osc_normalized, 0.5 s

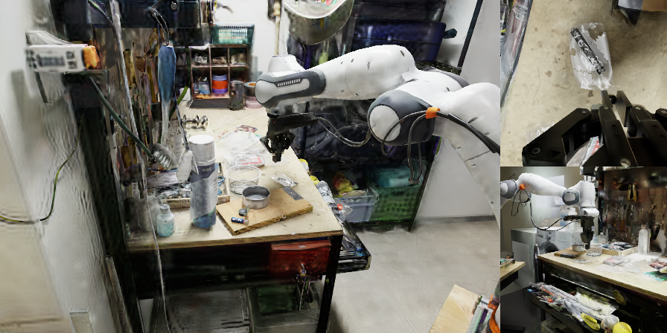R 747 -184 82, 2 -1 -100, 29 96 -1, 14. Camera 74 631 564, 63 -64 -44, -71 -70 1

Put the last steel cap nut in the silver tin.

[-0.112, 0.345, 0.061, 0.015, 0.017, 0.021, 1.00]
